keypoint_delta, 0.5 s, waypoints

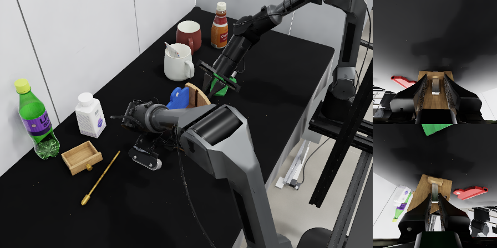R 56 722 812, -54 70 -47, 81 27 -53, 13. L -47 755 668, 25 86 45, -85 -2 52, 36. Camera 787, 0 72 70, 100 0 0

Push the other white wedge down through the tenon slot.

R482497506538518481518504495 L501502500532503479471501516
